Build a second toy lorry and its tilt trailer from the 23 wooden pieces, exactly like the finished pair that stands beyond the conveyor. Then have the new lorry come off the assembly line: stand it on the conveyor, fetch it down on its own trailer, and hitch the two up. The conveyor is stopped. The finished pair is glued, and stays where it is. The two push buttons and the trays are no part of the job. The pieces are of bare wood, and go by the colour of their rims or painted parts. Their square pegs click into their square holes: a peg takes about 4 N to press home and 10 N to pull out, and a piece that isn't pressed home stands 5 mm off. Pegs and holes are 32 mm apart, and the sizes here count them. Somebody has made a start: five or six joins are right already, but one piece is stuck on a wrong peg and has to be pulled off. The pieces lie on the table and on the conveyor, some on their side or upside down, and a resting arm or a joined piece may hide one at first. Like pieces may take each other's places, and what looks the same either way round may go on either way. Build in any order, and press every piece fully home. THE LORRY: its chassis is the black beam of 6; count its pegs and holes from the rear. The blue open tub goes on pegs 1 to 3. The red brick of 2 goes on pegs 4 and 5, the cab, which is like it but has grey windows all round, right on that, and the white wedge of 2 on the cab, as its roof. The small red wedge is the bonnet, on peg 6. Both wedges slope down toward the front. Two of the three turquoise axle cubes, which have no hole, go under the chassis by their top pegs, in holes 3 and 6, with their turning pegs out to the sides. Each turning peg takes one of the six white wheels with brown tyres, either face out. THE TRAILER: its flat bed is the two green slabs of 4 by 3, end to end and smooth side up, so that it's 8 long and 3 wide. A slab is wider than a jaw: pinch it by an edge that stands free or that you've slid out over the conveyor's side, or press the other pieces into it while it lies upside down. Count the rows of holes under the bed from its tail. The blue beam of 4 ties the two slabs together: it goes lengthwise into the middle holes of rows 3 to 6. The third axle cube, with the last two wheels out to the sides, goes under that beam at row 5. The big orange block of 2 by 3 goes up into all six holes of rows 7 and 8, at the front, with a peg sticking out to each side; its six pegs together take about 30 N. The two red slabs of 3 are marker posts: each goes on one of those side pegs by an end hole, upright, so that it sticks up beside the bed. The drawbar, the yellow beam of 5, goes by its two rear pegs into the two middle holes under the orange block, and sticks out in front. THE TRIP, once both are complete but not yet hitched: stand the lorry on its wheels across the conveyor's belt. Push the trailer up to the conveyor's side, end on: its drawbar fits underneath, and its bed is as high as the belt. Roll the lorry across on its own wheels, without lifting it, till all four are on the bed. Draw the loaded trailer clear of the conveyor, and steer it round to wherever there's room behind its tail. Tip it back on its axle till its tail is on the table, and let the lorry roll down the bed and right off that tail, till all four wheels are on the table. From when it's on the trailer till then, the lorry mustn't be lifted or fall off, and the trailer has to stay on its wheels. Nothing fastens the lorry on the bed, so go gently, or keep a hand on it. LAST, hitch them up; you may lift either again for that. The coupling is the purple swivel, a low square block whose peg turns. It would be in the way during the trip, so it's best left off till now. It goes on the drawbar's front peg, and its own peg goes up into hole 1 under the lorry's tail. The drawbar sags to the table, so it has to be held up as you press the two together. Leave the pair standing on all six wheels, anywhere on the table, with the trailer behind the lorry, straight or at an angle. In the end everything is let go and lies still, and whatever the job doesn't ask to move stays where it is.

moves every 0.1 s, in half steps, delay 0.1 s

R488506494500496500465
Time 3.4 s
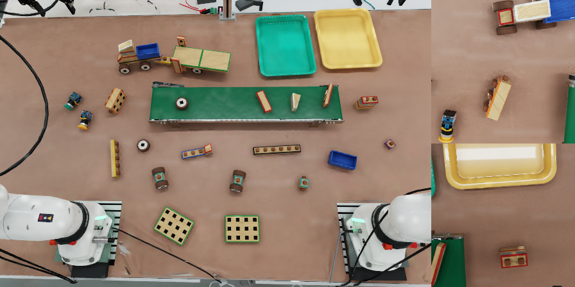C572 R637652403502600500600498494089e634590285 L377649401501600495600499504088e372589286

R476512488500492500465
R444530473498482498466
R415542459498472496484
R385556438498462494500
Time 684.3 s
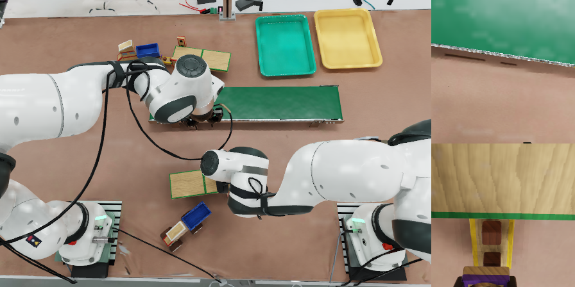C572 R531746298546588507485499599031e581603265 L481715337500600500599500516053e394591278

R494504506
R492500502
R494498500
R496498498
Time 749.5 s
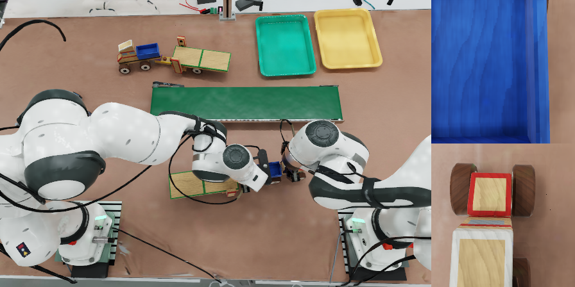C572 R552730302499600501515501401032e630584260 L519754297514599503514501401031e422612288

R502514498
R504510498
R506510498 L506498500
R506508498 L506498500
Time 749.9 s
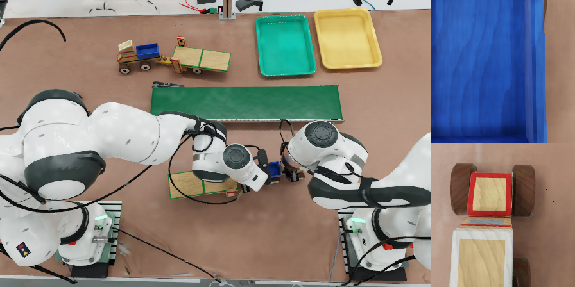C572 R552731302498600501514501401032e628585261 L518754297514599503514501401031e422612288

R506508498 L506498500
R506508498 L506498500
R506508498 L506498500
R506508498 L506498500
R506508498 L506498500
R506508498 L506498500
R506506498 L506498500
R506504498 L506496500
R506504498 L508496500
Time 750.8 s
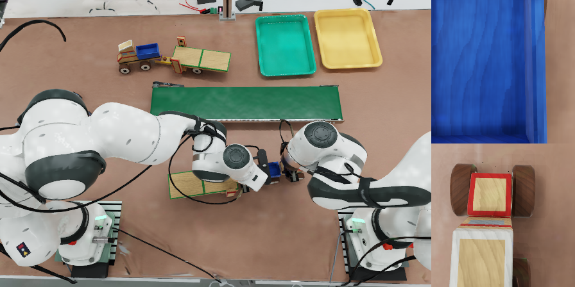C572 R552732302498600501514501401032e628585261 L518754297514599502514500401031e422612288

R506504498 L506496500
R506504498 L506496500
R506504498 L506496500
R506504498 L506496500
R506504498 L506496500
R506504498 L506496500
R506504498 L506496500
R506504498 L506496500
R506504498 L506496500
R506504498 L504496500
R506504498 L504496500
R506504498 L504496500
R506504498 L502496500
R506504498 L502496500
R506504498 L502496500
R506502498 L502496500
R504500498 L502496500
R504492498 L502496500
R504486498 L502496500
R502480500 L502496500
R502474500
R502474500
R500472500
R498472500 L496500502
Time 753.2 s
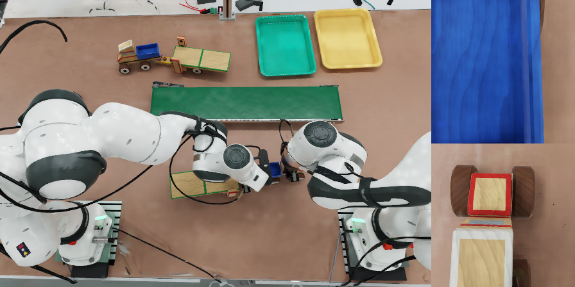C572 R552731302499600500514501401032e628585261 L519754296515599502514500401031e423612288

R498474500 L494500502
R498474502 L494502502
R498474502 L494502502
R498474502 L494502502
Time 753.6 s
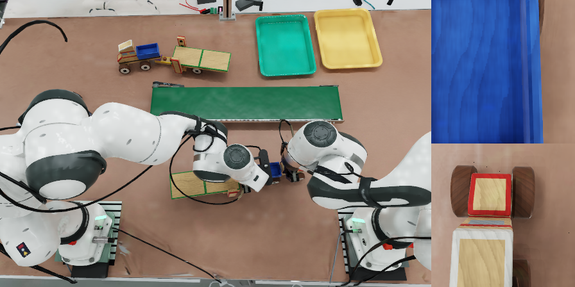C572 R552731302499600500514500401032e628585261 L520753296515599502514500401031e423612288

R498476500 L494502502
R498480500 L492502502
R496484502 L488506502
R496488502 L484508500
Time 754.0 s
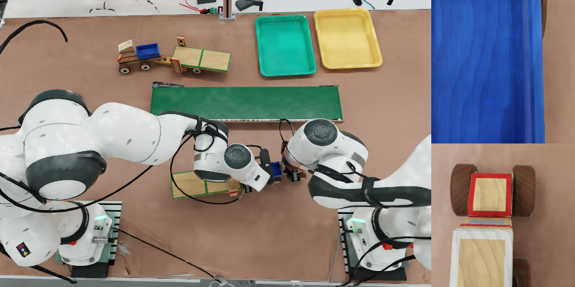C572 R552729302500600500514500401032e630584260 L521752297516599503514500401031e423612288

R496492502 L482510500
R496494502 L480512498
R498496502 L480514498
R498496502 L480514498
R498496502 L480514498
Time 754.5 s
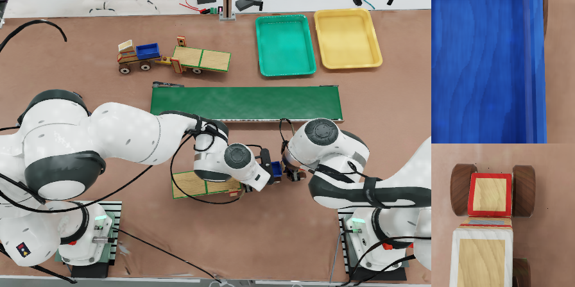C572 R552728302500600500515500401032e631584260 L521752297516599503514501401031e422612288

R498496502 L484512498
L488508500
L494506500
L498504500
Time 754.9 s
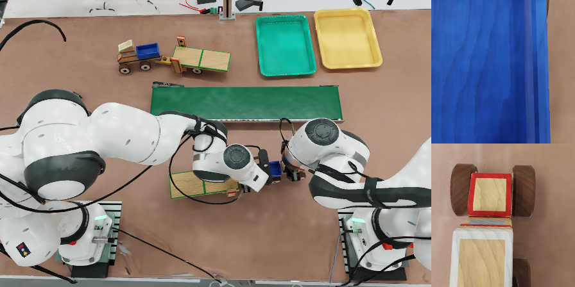C572 R552728302499600500515501401032e631584259 L519753297514599503514501401031e422612288

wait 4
L504500500
L504500500
L504500500
L504500500
L504500500
R502502500 L504500500
R502504500 L504500500
R502506500 L504500500
R502508500 L504500500
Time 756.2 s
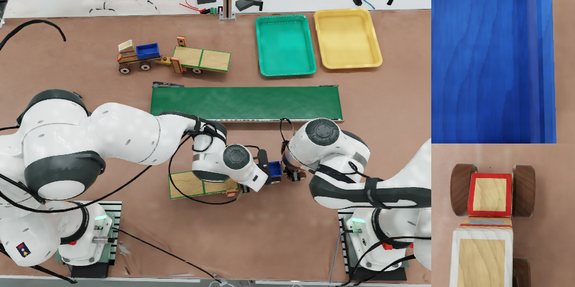C572 R552728302499600500515500401032e631584259 L518754297514599503514501401031e422612288

R500510500 L504500500
R500512502502500500490 L504500500
R498512502
R498512504
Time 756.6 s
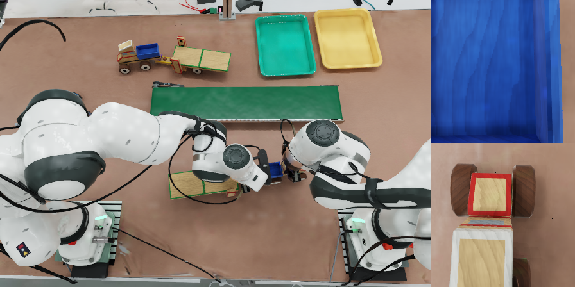C572 R553729302499600500515500401032e631584259 L518754297514599503514501401031e422612288

R496510504
R496510506
R496508506
R496508506
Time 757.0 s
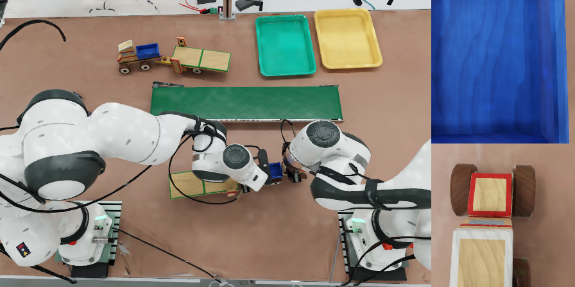C572 R553729301499600500515501401032e631584259 L519754297514599503514501401031e422612288

R496508506
R498510504
R498510504
R498508502
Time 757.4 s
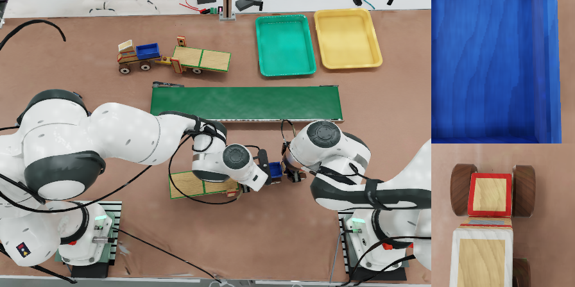C572 R553729302499600501515501401032e631584259 L519754297514599503514501401031e422612288

R498506502
R498502502
R496500502
R496496502
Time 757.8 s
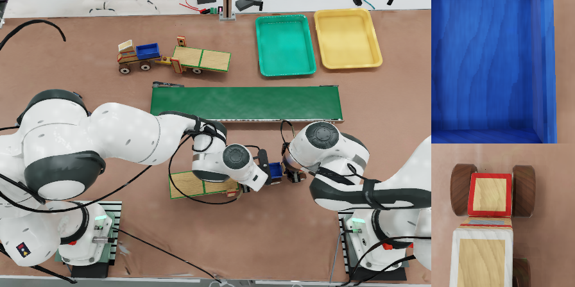C572 R553730302499600501515501401032e630584260 L519754297514599503514501401031e422612288

R496496502
R496496502
hold
hold
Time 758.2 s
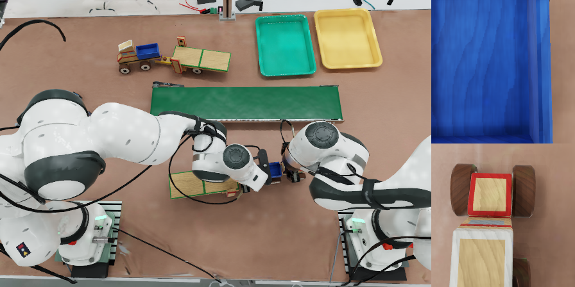C572 R552730302499600501515501401032e630584260 L519753297514599503514501401031e422612288

hold
hold
hold
hold
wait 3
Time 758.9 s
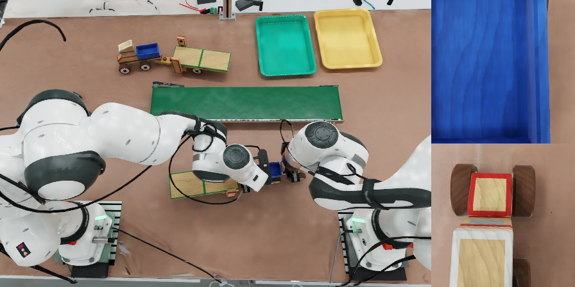C572 R552730302499600501515501401032e630584260 L519753297514599503514501401031e422612288

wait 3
R500498500
R502496500
R502494500
R502494500
R504494500
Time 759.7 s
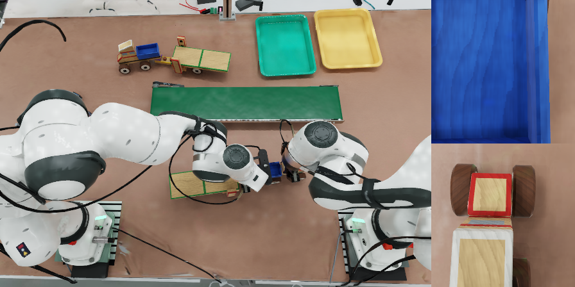C572 R552730302500600501515501401032e630584260 L519753297514599503514501401031e422612288

R504496500
R504498500
R504498500
R504500500
R504500500
R504500500
R504500500
R504500500
R504500500
R504500500
R504500500
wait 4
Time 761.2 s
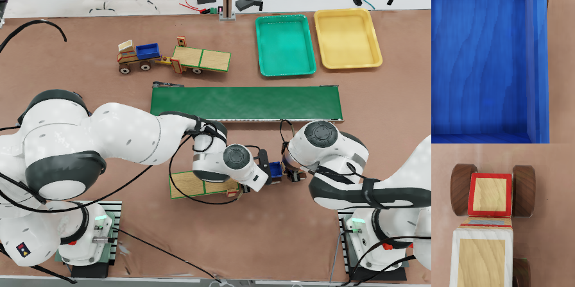C572 R553730302500600501514501401032e630584260 L519754297514599503514501401031e423612288

hold
hold
hold
hold
hold
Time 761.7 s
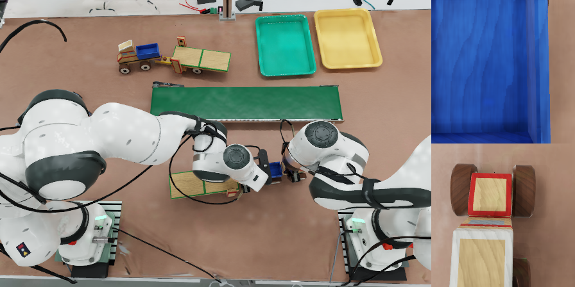C572 R553730302500600501514501401032e630584260 L519754297514599503514501401031e423612288

hold
R502504500
R502512498
R502514498
R502516498
R500514500
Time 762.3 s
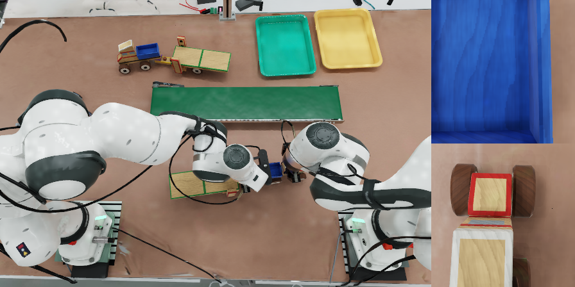C572 R553731302499600501514501401032e630584260 L519754297514599503514501401031e423612288

R498512502
R498512502
R500512502
R500512502
R500512502
R500512502
R500510502
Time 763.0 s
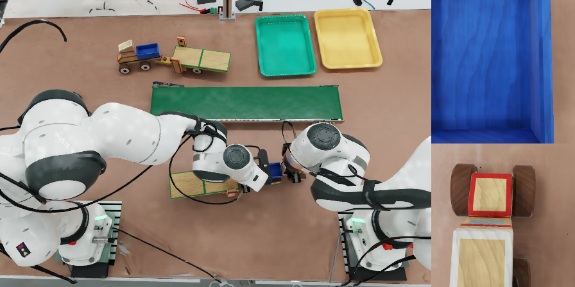C572 R553731302498600502514502401032e630584260 L519754297514599503514501401031e423612288

R500510500
R500508500
R500506500
R500506500
R500506500
R500506500
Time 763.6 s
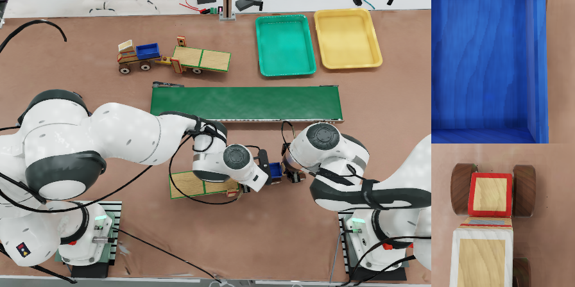C572 R553732302498600502514502401032e629585260 L519754297514599503514501401031e422612288

R500506500
R500506500
R500506500
R500506500
R500506500
R500508500 L500496500
R500510500 L500496500
R500516500 L500490500500500498490
R500522500 L500484500500500496490
R502528500 L498478500
R502532500 L498472500502500494490
R502534500 L498470498502500494490
R502536500500500500490 L498466498502500492490
R502536500 L498466498502500492490
R502536498 L498466498502500492490
R502536498 L498468498502500494490
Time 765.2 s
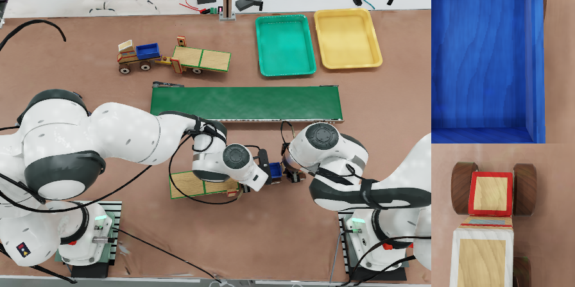C572 R553732302499600502514502401032e628585261 L519753297515599502514500401031e422612288

R502536498 L498468500502500494490
R504534500 L500472500502500494490
R504532500 L500476500502500494490
R504526500 L500486500502500494490
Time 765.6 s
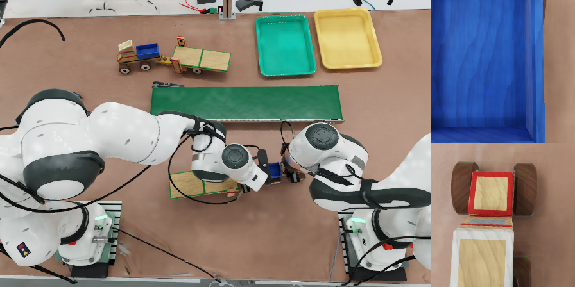C572 R553732302498600502515502401032e628585261 L519753297515599503514500401031e422611288

R504520500 L500494500
R506516500 L500498500
R506510500 L500502500
R506508500
R506506498
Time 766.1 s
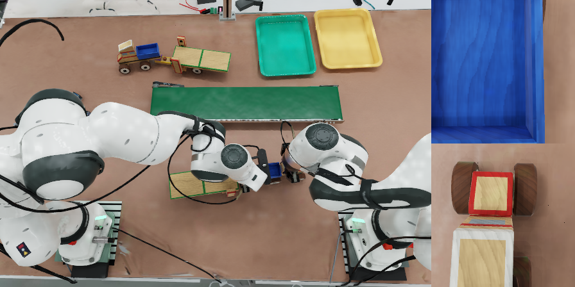C572 R552732302498600502515502401032e628585261 L519753297516599502514500401031e422611288

R506506498
R506506500
R506506498
R506506500
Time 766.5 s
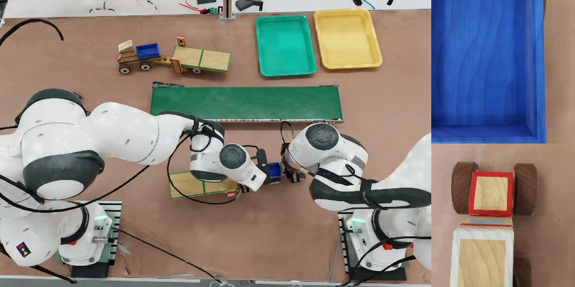C572 R552732302498600502515502401032e628585261 L519753297517599502514500401031e422611288

R506506500
R506506500
R506506500
R506506500
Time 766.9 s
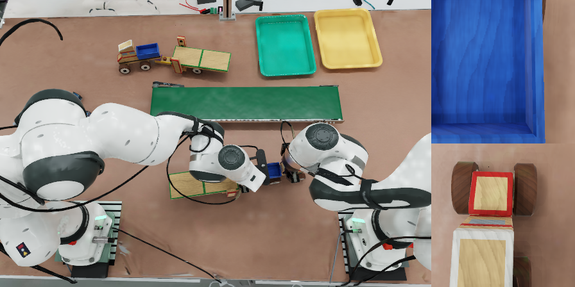C572 R552732302498600502515502401032e628585261 L519753297518598503514501401031e422611287

R506506500
R506506500
R506506498
R506506500
R506506500
R506506500
R506506500
R506506500
R506506500
R506508498 L502496500
R506510500 L500496500
R504520500 L500490500
R504528500 L500484500
R504536500 L500476500
R504544500 L500470500
R504546498 L500470500
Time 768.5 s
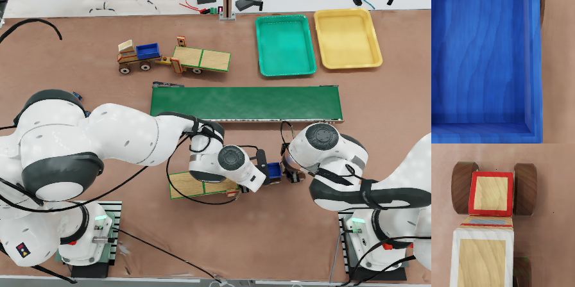C572 R552732302498600502515502401032e628585261 L519753297518598504514501401031e422611287

R506548498 L500470498
R510548498 L504470498
R510548498 L506468498
R510548498 L506470498
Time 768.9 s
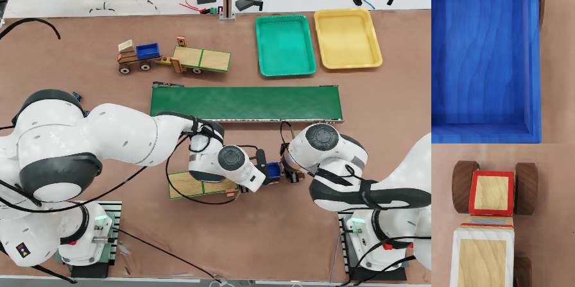C572 R552732302497600502515503401032e628585261 L518752297517598504514502401031e421610287

R512548498 L506470498
R512546498 L506474498
R512544498 L508480498
R512536498 L508488498
R514528498 L508498498
R514518498 L508502498
R514510498 L508506498
R514508498 L508508498
R514506498 L508508496
R514506498 L508508496
R514506498 L508508496
R514506498 L508508496
R514506498 L508508496
R514506498 L508508498
R514506498 L508508498
R512506498 L508508498
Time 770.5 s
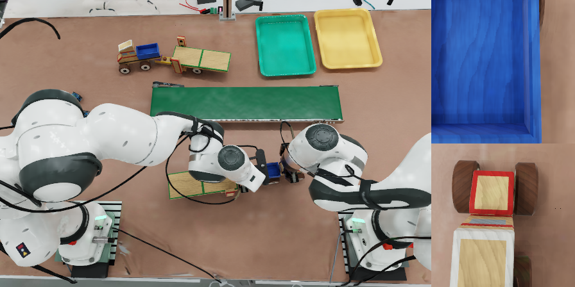C572 R552732302497600502515503401032e628585261 L518752297517598504514502401031e421610287

R512506498 L508506498
R512506498 L508506498
R512506498 L508506498
R512506498 L506506498
R512506498 L506506498
R512506498 L506506498
R512506498 L506506498
R510506498 L506506498
R510506498 L506506498
R510506498 L504506498
R510506498 L504506498
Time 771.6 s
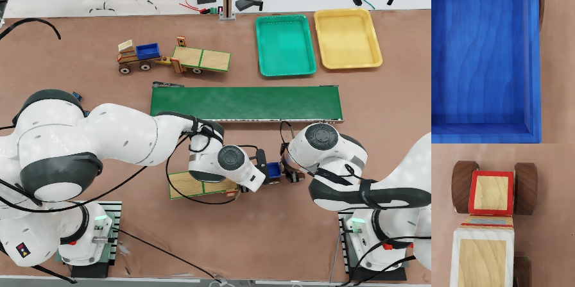C572 R552732302498600502515502401032e628585261 L518753297518598504514501401031e421610287

R508506498 L502506498
R508506498 L502506498
R506506496 L500506496
R506506496 L500506496
R506506496 L500506498
R506506496 L500506498
R506506496 L500506498
R506506496 L500506498
R506506496 L500506498
R506506496 L500506498
R506506496500500500523 L500506498498500500517
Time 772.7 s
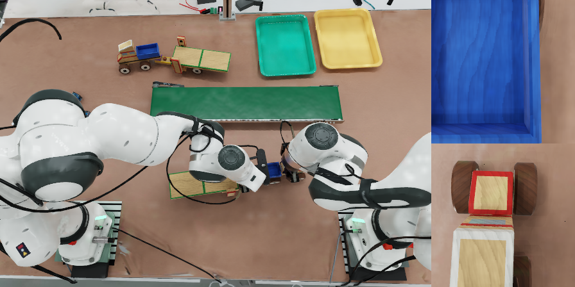C572 R552732302498600502515502401032e628585261 L519753297518598504514501401031e422611287

R506506496500500500523 L500506498498500500517
R506506496500500500523 L500506498498500500517
R506504498500500500515 L492508498500500504510
L478512504500500508500
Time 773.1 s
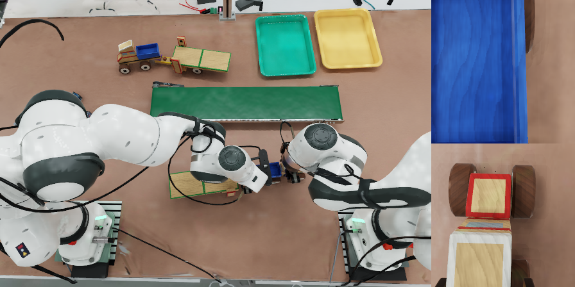C572 R553733302499600501515501401054e627585261 L522752296521598503513500401048e422611287

R500494500 L474508508500498508500
R500492500 L474504510500498506500
R500492500 L480500510
R502492500 L484498508
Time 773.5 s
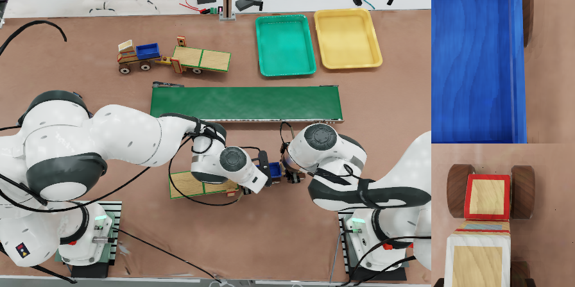C572 R553733302499600501515501401055e627585262 L521754296519598503514500401048e423612287

R502492498 L486496506
R502492498 L490494502
R502492498 L492494498
R502492498 L492494496
